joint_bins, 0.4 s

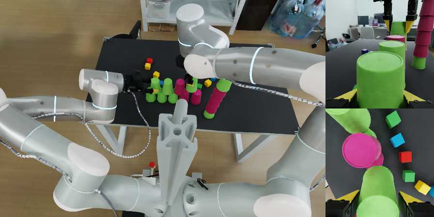R joints 53 -47 -18 104 -27 18 -14, 542 -66 179, -4 -9 -100, 94 -33 -1, 47. L joints 45 -33 -41 142 -34 89 126, 540 132 117, 24 -90 -36, -97 -26 1, 54. Camera -90 49 962, 50 3 -86, 6 -100 0

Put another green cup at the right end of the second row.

126 126 127 132 126 134 129 120 126 129 130 127 129 126 128 132
